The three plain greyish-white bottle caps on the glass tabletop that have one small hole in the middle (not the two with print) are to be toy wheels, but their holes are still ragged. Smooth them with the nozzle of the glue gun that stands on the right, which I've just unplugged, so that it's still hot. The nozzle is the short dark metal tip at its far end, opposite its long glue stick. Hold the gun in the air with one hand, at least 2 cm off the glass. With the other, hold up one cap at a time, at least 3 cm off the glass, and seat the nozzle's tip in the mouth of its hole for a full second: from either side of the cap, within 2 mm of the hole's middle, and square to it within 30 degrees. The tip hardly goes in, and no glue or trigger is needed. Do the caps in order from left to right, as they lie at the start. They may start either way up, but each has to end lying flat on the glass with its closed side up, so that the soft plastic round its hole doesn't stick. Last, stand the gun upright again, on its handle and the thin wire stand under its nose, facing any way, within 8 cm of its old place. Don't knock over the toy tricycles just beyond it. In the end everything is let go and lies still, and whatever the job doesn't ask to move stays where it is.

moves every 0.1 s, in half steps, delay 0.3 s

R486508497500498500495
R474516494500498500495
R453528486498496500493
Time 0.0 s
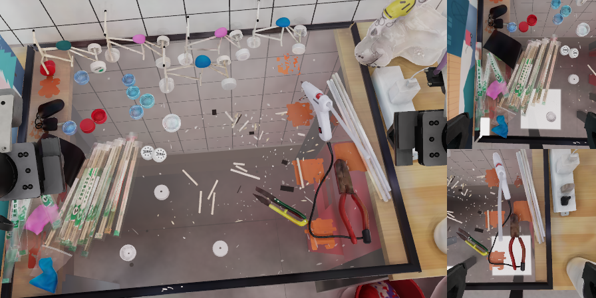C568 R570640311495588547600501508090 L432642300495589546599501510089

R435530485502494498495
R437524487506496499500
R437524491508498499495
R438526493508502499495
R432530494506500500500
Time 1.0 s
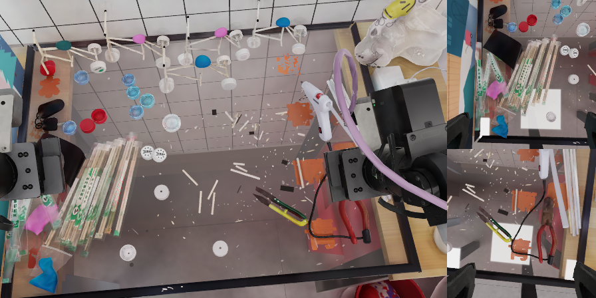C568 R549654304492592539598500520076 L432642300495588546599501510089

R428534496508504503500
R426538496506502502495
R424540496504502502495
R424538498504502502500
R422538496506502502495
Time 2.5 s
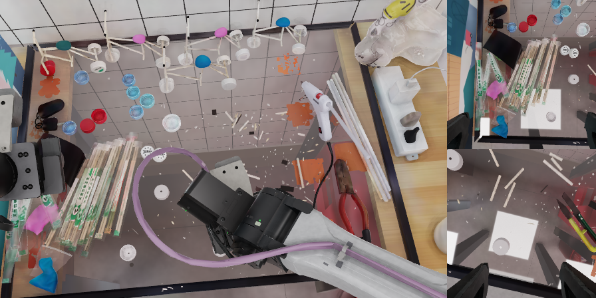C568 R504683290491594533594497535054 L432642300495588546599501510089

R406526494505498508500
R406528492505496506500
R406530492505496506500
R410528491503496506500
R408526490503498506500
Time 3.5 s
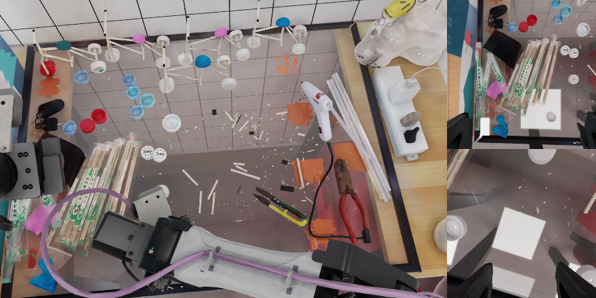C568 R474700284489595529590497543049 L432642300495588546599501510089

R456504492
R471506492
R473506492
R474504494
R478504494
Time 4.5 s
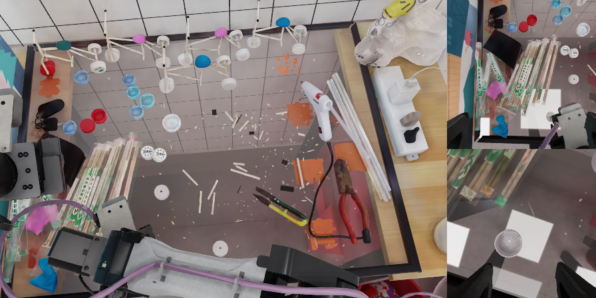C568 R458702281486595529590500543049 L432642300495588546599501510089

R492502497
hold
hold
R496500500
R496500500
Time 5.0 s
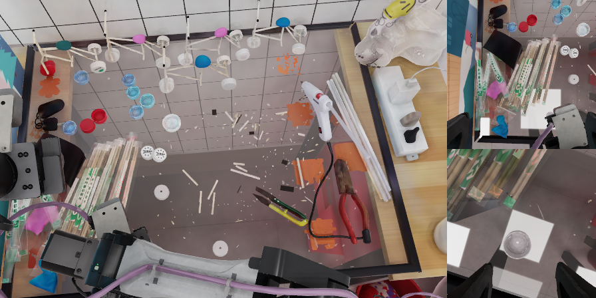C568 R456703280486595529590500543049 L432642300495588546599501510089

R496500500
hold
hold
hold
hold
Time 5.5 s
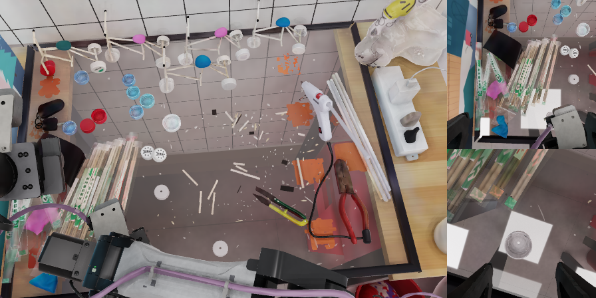C568 R455702280487594531590499543049 L432642300495588546599501510089

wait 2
R498506500
R496514500
R492528499
R488536501
R488532501
R488528501
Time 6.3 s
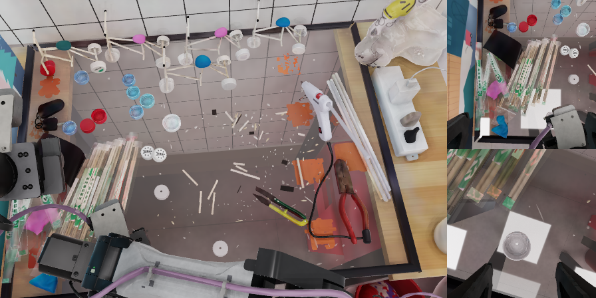C568 R456704280488594531591497542049 L432642300495588546599501510089

R490524499
R492524499
R496526498
R500528498502498500494
R504530498500498500494
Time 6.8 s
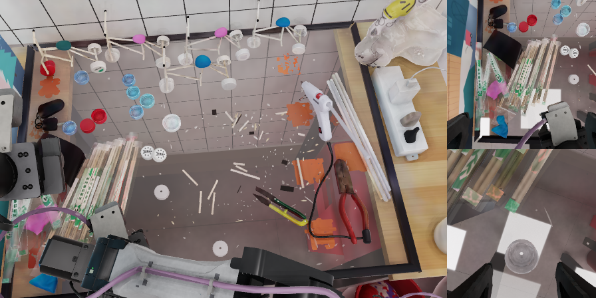C568 R454709280488594531591498542049 L432642300495588546599501510089

R506526499
R506522499
R504518498
R504516498
R506516499
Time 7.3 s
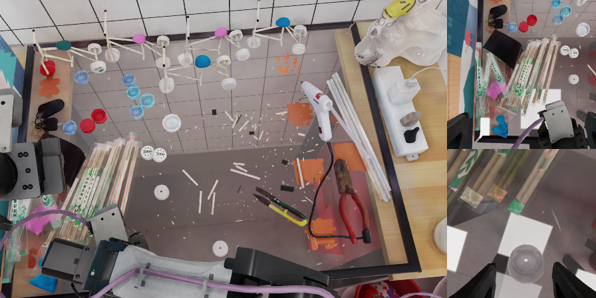C568 R453711280487594532591498542044 L432642300495588546599501510089

R508516499
R508514499
R508514499
R506512499
R502506500
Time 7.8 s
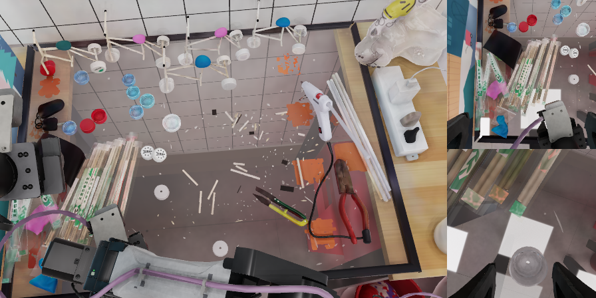C568 R453712280487594532591498542044 L432642300495588546599501510089

hold
hold
hold
hold
R502500500500500500489
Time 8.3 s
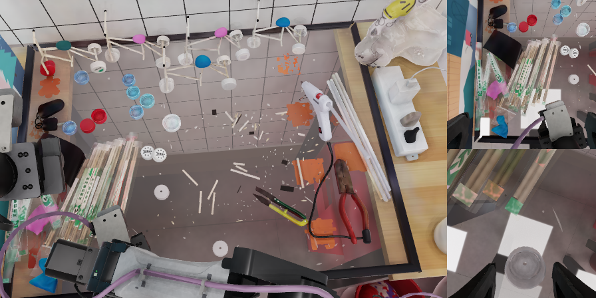C568 R453713280487594532591498542044 L432642300495588546599501510089

R502500500500500500489
R502500500500500500487
R500498500500500500493
R498498500500500500492
R498498500500502500493
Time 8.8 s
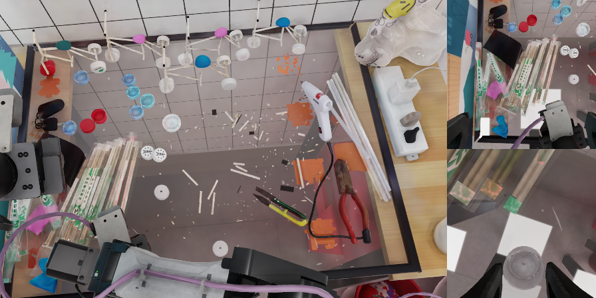C568 R454714280487594532590498543032 L432642300495588546599501510089

R500492500500502500493
R498484500500500500504
R498468502500502502500 L501500510504500498479
R498450504498504504500 L500502522508500495479
R497440514493510511500 L502504550517500487468
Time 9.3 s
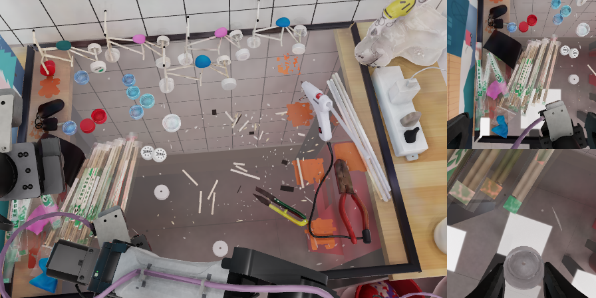C568 R454714280487594532590498543029 L432642300495588546599501510089

R492432525488516521500 L502510576526502480479
R490436521488516523500 L502510568522502482489
R489436531486522529500 L505506579528502478500
R487442531483524533500 L511498587534504477500
R486450523483522531500 L512496577532502479500
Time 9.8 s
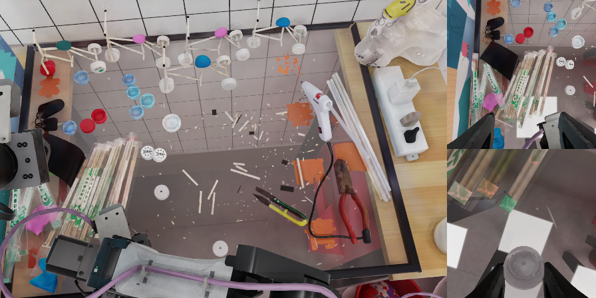C568 R454712280488595529591498542029 L431642305497586551599497510049

R487450531481524537500 L515494586536506475500
R485446535479526540500 L518490594541508469500
R484448527483522535500 L514490575534506475500
R481438533483524541500 L520488576534510473500
R481434535482524545500 L526482578539512471500
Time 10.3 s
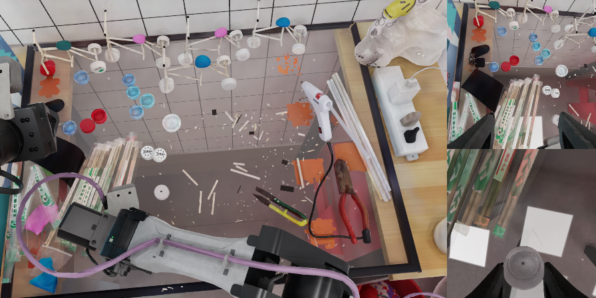C568 R455708287479595522595515527029 L432644320509575565598483507049

R487428541478528548500 L536480579543516465500
R486418551478530552500 L542482578543520463500
R487412555477530556500 L552474569545524462500
R490410551477526556500 L559466563547528464500
R492406548477524558500 L566464548545532464500
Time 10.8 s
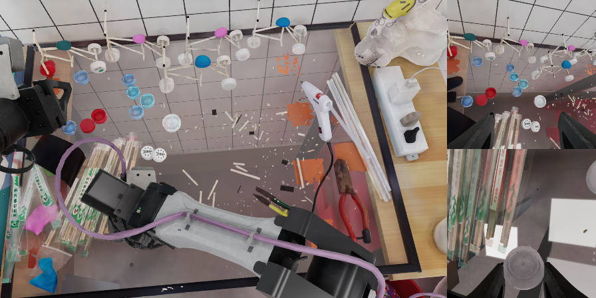C568 R456704294465593514594534509029 L436645333523559577594466497049

R492400549477522558500 L575462536545536466500
R500394548479522560500 L585464521543540467500
R504390548481520561500 L588464507543542469500
R512384547481516563500 L591466492541544471500
R516378546483514563500 L592466480538546473500
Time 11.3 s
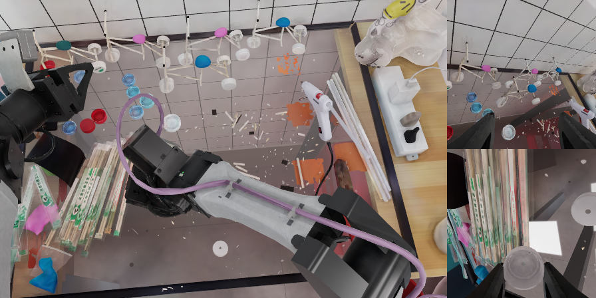C568 R460696305445583511581556484029 L445645342544534583583449476049

R507396531490508551500 L570466482530536482500
R512394525492506549500 L566470473527536486500
R520392524492504549500 L567476463527536488500
R521398518494502546500 L563488461523534490500
R532390523496502548500 L566496457519534490500
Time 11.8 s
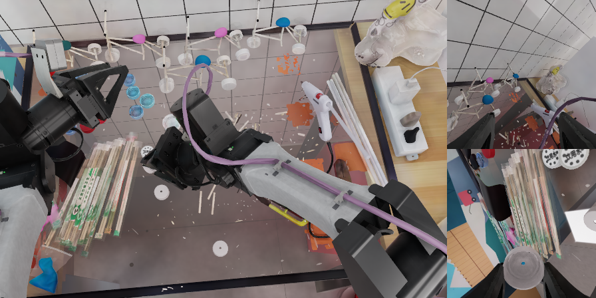C568 R467686315426566511559572464029 L459643340566510575566443450049

R539386519496500548500 L564494453519534492500
R539390513496498548500 L560494451519532494500
R547388510498498546500 L558498449518532496500
R550388504500494546500 L555500446516530495500
R550392498502492544500 L552504448514530497500
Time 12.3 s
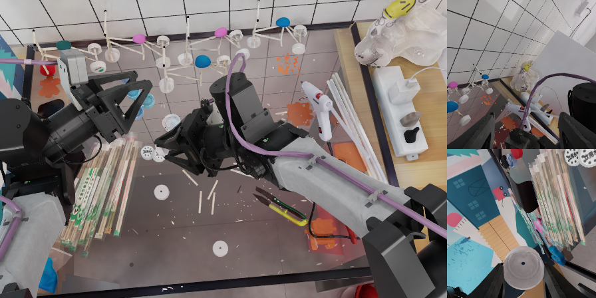C568 R473677320415552511543579456029 L469642335577499563552445435049

R557390493504490545500 L553506446514528499500
R555396485507490541500 L548506448514526499500
R552404480507488537500 L544508450512524499500
R544410478509488531500 L537508463508518501500
R536420477510486525500 L532506475506514500500
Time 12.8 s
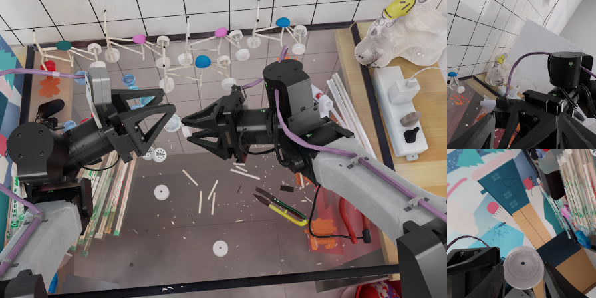C568 R486665324406531512521583449029 L480643325588492547537450422049

R530432476510488521500 L528504480504510500500
R526438478510488519500 L523506484504508500500
R522446478511490517500 L519510488502506500500
R518450481511492513500 L515508491
R518450481511492513500 L514510495
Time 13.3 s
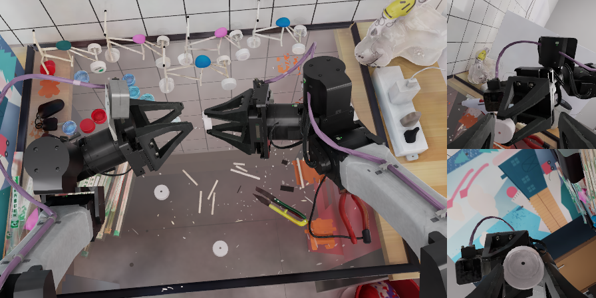C568 R494657323402519510511585448029 L487644319592490537529454416049

R518450481511492511500 L512510497
R520452482511492511500 L514510499
R517454483511494511500 L512510501
R511458483511494509500 L508510503
R507462485511494509500 L506510504
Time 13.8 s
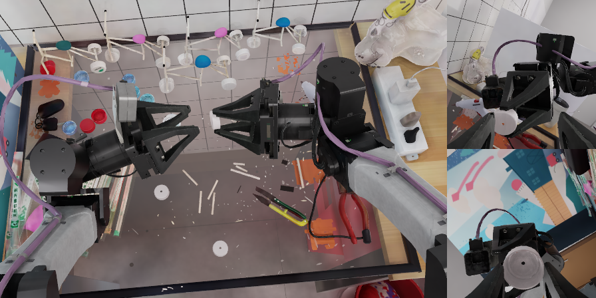C568 R497654322401514509508585448029 L489644318593490535527455415049

R505462484511494507500 L504510504
R505464486511494507500 L504510504
R505464486512496505500 L502510504
R505470488512496505500 L502510504
R503480492508498503500 L500508504
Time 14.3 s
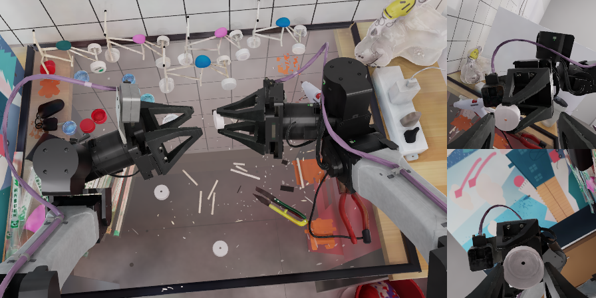C568 R498653321401512508506585448029 L490644318593490534526455414049

R500494498 L500504502
hold
R500504502
R500504502
R500504502
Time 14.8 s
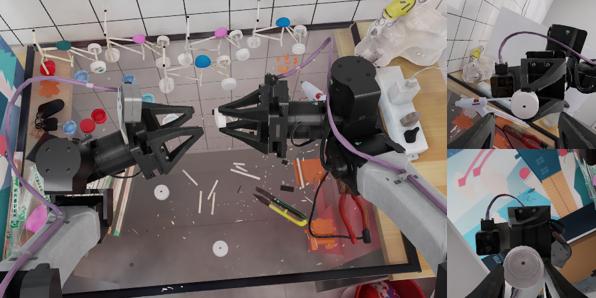C568 R499648320401509506505588453029 L490645319593490535527454415049

R500504502
R500504502
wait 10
L506502500
L510504501
L520508502
L526512506
L519512510
L517512511
L513508513
L515506511
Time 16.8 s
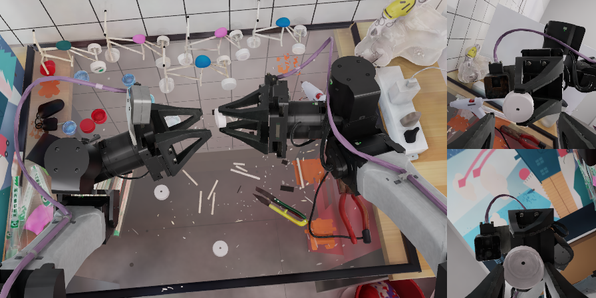C568 R499648320401509507505588453029 L493646318594490533526455415049

L511506511
L511504513
L511502513
L511500513
L507496513
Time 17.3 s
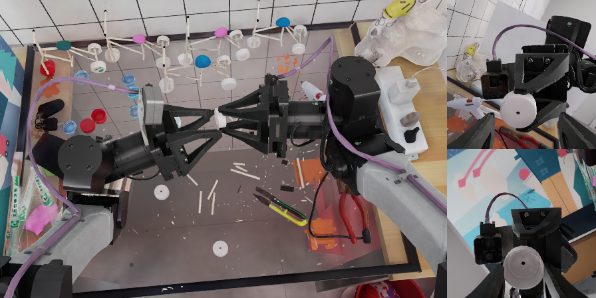C568 R499648320401510507505588453029 L497648318594490534526454415049

L505494512
L501494512
L501492510
L499492510
L499490510
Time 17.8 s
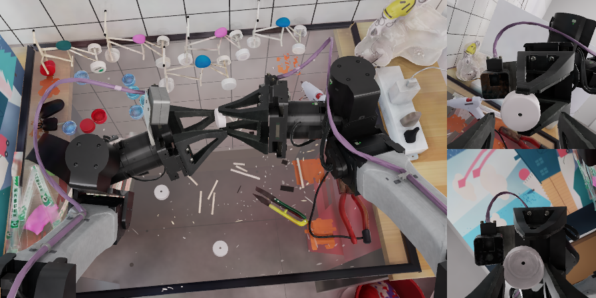C568 R499648320401510507505588453029 L499649319593491534526453416049

L501492508
L500494506
hold
hold
hold
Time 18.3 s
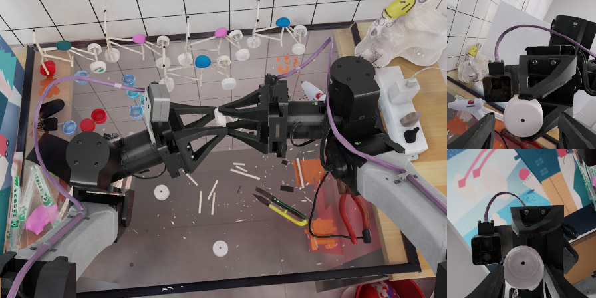C568 R499648320401510507505588453029 L499648320593490535527454415049

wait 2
L500498500500502500484
L500498500500502500484
L500500500500502500486
L500502498498502500494
L500502496500502500492
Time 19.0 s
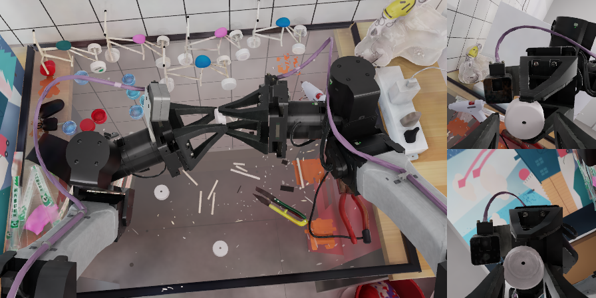C568 R499648320401510507505588453029 L499648320593490535527454415037

L500500496500502500494
R500498500500500500514 L500500496500502500494
R500498500500500500505 L500500496500502500495
R502500500500500500513 L500500496500502500505
R502500500500500500507
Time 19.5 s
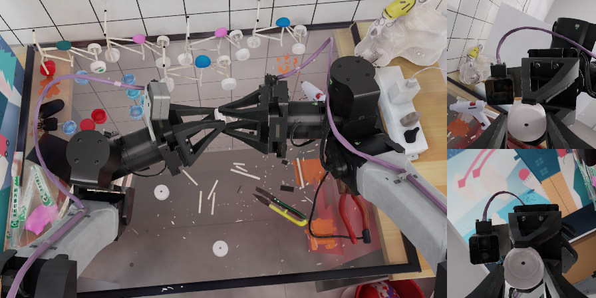C568 R499649320401510507505588452029 L499648321593490536528454415028

R512500503500500500507
R522500506
R532504521504502498506
R536506531508504495505
R528508554515510487505
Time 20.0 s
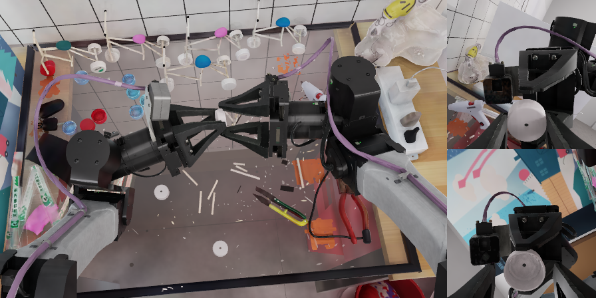C568 R499649320401510507505588452045 L499648320593490535527455415028

R520506572524514482500
R511504555521512484500
R513516561522516478500
R518524568522518472500
R515516561520516478500
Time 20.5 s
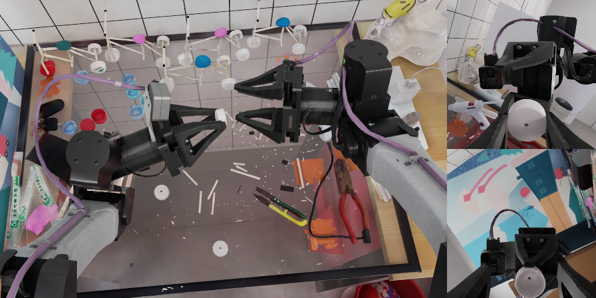C568 R505651330402515515507590458051 L499648320593490535527455415028

R521522564520516472500
R525528564523516466500
R532532573526514458500
R538536573526512454500
R543542562524508450500
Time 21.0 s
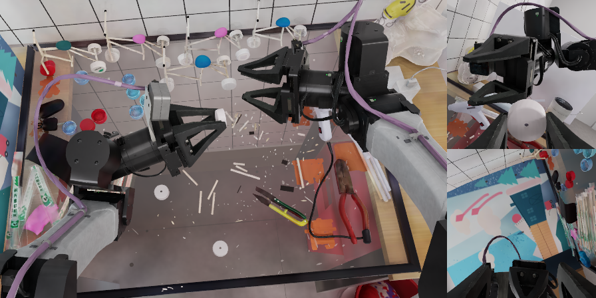C568 R508655341407526526517593467051 L499648320593490535527455415028

R546546554520506448500
R549548544519502445500
R553548541517498445500
R555548533515494443500
R558546527513492443500
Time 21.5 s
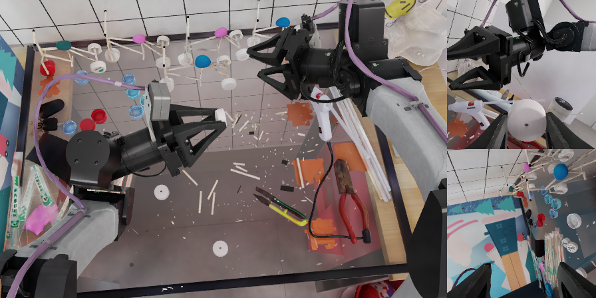C568 R514661354419546537541589480051 L499648320593490535527455415028

R559544517509488443500
R559542511507484444500
R560542505504480446500
R562542499500478446500
R563540493498476448500
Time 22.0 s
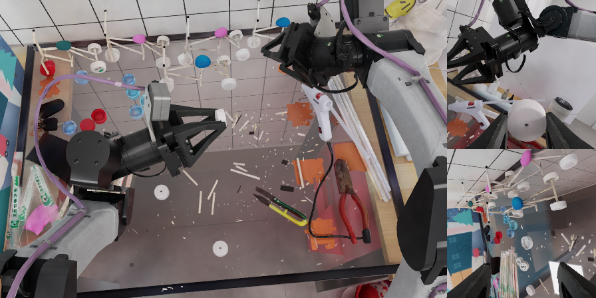C568 R523668361436566539569572490051 L499648320593490535527455415028

R563536489496474448500
R564532481494472449500
R564530479492470449500
R562526475490470453500
R558524473488468455500
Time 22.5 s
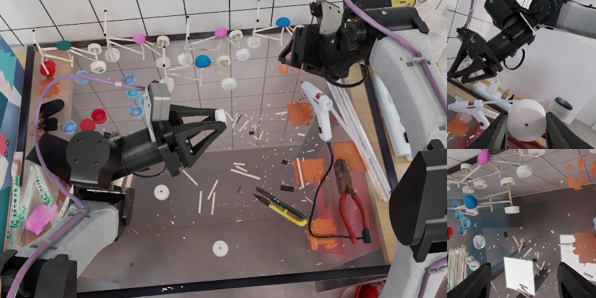C568 R534674363454582534588547503051 L499648320593490535527455415028

R557522469485468461500
R555518468483470462500
R551520468483472466500
R547524470485474469500
R532520473488482479500
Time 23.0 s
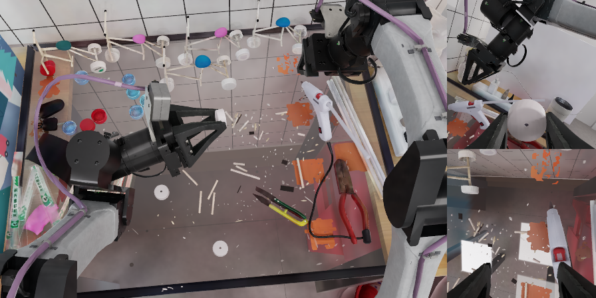C568 R543677361473593524595523520051 L499648320593490535527455415028

R524522478489488485500
R515524485491494491500
R513530485493496493500
R511536485490498495500
R509532489492498495500
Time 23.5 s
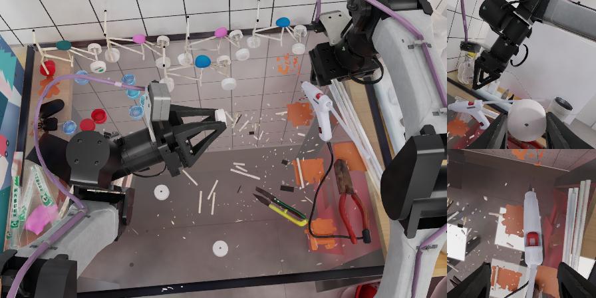C568 R549680358484597517594510532051 L499648320593490535527455415028

R506520497
R504522498
R504526496
R502520496
R502512496
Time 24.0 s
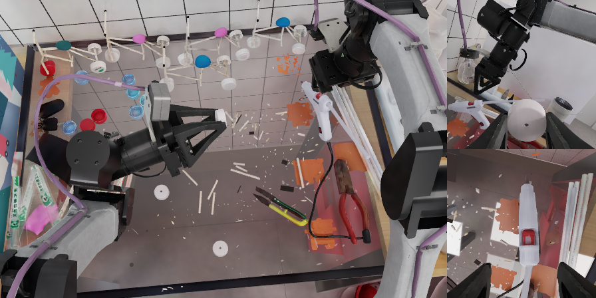C568 R550684357486598514594508534051 L499648320593490535527455415028

R502508496
R502506496
R502506494
R502508494
R502506494
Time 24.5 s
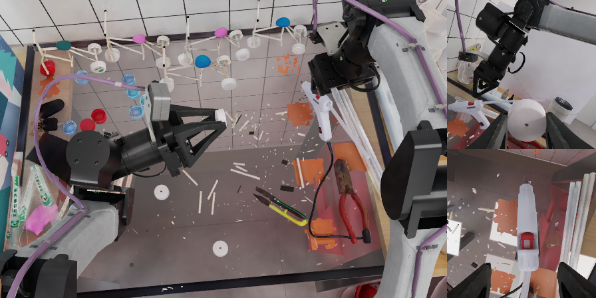C568 R551686357486598514594508534051 L499648320593490535527455415028

R502506494
R502504496
R502504496
R500504496
R500502496
R498502496
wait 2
R498506500
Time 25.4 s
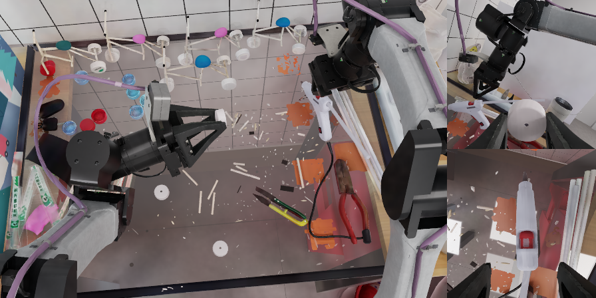C568 R551686356487598513594508534051 L499648320593490535527455415028

R498512502
R498528506
R497540512500498502500
R495550516
R494550520
R494538520506498502500
R492528521508498503500
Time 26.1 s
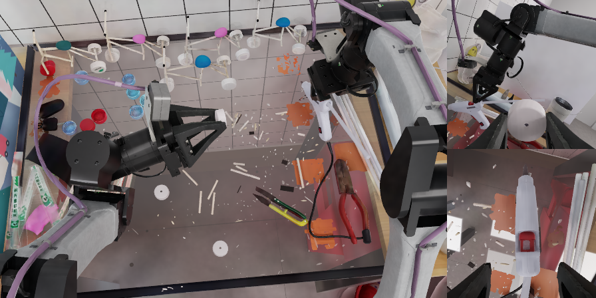C568 R551691356487599510594509533051 L499648320593490535527455415028

R492522519510498503500
R493520517508498503500
R493518515508498503500
R493508517508498503500
R493510513506498502494
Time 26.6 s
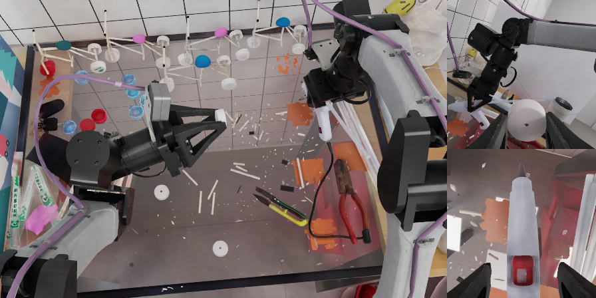C568 R551699356487599509594509533051 L499648320593490535527455415028

R491512513506498502494
R491512511
R491512509
R493506509
R493502509
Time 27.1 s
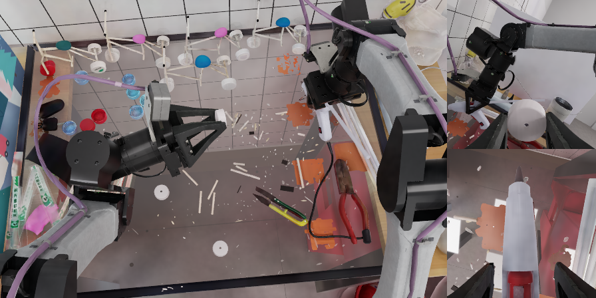C568 R551702357487599511594509534046 L499648320593490535527455415028

R493500509
R493500509
R493500507
R493500507
R494500505
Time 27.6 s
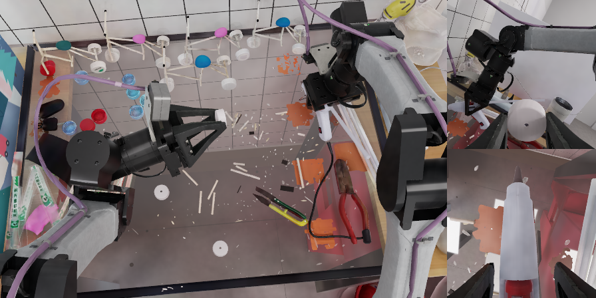C568 R551703357487598511594509534046 L499648320593490535527455415028

R496500504
R496500502
hold
hold
hold
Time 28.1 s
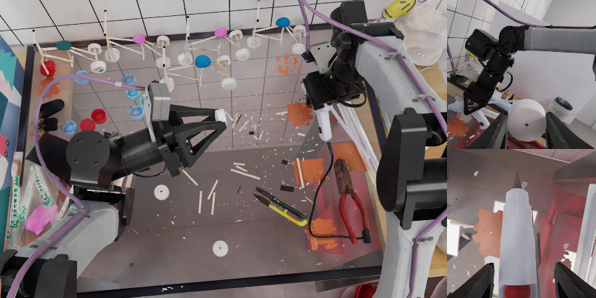C568 R551703358486598513594509534046 L499648320593490535527455415028

hold
hold
R500500500500500500484
R500500500500500498484
R500500500500500498491
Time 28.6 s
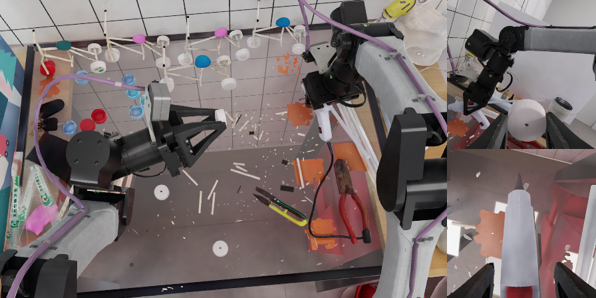C568 R550703358486598513594509534046 L499648320593490535527455415028

hold
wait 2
R502500500500500500491
R502500500500500500491
R502500500500500500495
hold
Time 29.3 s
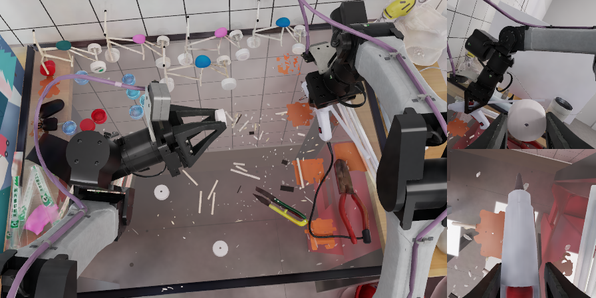C568 R550703358486598513594509534029 L499648320593490535527455415028

hold
hold
R500500500500500500486
R500500500500500500486
R500500500500500500486
hold
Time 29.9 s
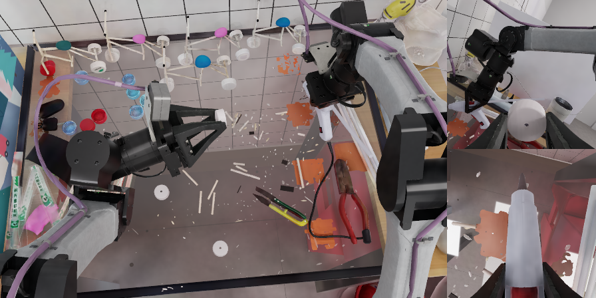C568 R550703358486598513594509534024 L499648320593490535527455415028

hold
R500496500
R500494500
R502472500
R500450500
R500422498500496502490
R498398498504492504490
R495396486505480510490
R490402471505470516490
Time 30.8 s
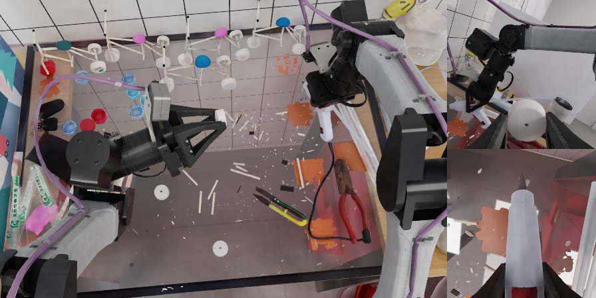C568 R550701358486598511594510534024 L499648320593490535527455415028

R489402461506460525490
R489388461514456529490
R485378465521452534490
R479376464525450536490
R473384460527450536490
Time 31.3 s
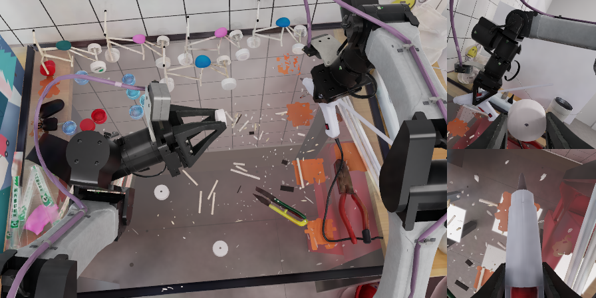C568 R550692355478597506587516546024 L499648320593490535527455415028

R471392457527450536490
R472396453531450537490 L506498504494500500500
R474400452531452539490 L509496509488502499500
R474404450533454539490 L520488520476506498500
R474404454537454539490 L530478529466512495500
